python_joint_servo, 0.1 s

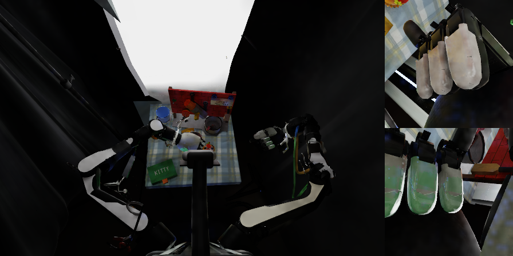R joints -35 -52 107 67 -81 -26, 379 -270 202, 19 96 19, -4 -18 98, 33, tips 49 107 69, 59 57 80, 27 85 -5, 45 78 -12, 57 81 -32. L joints 9 -66 64 112 -62 12, 380 17 140, 2 -6 -100, -45 -89 4, 41, tips 36 -107 74, 40 -43 81, 18 -76 6, 34 -76 -8, 48 -75 -21. Camera -30 3 1076, 47 2 -88, 1 -100 -1
right.servo_j([-0.603, -0.900, 1.865, 1.165, -1.407, -0.448])
right.gripper.move(0.033)
right.move_thumb(0.049, 0.107, 0.069)
right.move_index(0.059, 0.057, 0.080)
right.move_middle(0.027, 0.085, -0.005)
right.move_ring(0.045, 0.078, -0.012)
right.move_little(0.057, 0.081, -0.032)
left.servo_j([0.163, -1.154, 1.117, 1.949, -1.082, 0.208])
left.gripper.move(0.041)
left.move_thumb(0.036, -0.107, 0.074)
left.move_index(0.040, -0.043, 0.081)
left.move_middle(0.018, -0.076, 0.006)
left.move_ring(0.034, -0.076, -0.008)
left.move_little(0.048, -0.075, -0.021)

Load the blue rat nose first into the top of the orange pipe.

right.gripper.move(0.038)
right.move_thumb(0.049, 0.106, 0.069)
right.move_index(0.059, 0.057, 0.079)
left.servo_j([0.139, -1.193, 1.129, 2.017, -1.125, 0.133])
left.gripper.move(0.047)
left.move_middle(0.018, -0.076, 0.005)
